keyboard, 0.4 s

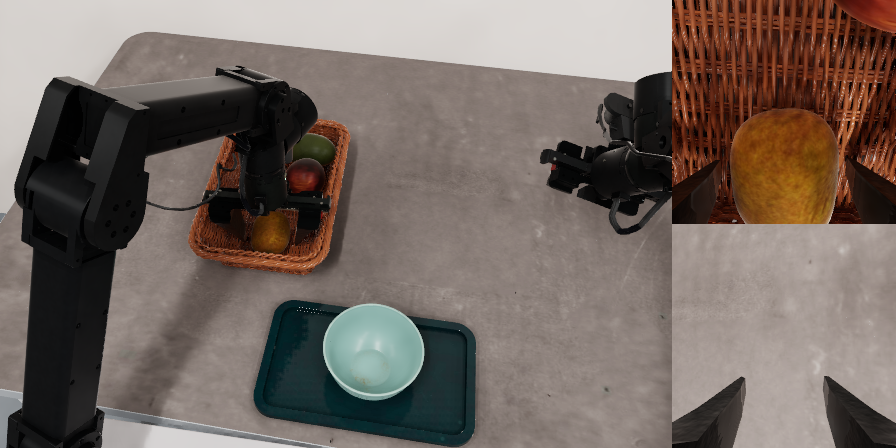R 313 579 528, -21 82 54, 94 32 -13, 45. L -93 674 516, -1 100 -3, 100 1 -8, 72. Camera 702, 0 78 63, 100 0 0

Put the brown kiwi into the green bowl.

L> f1 x54
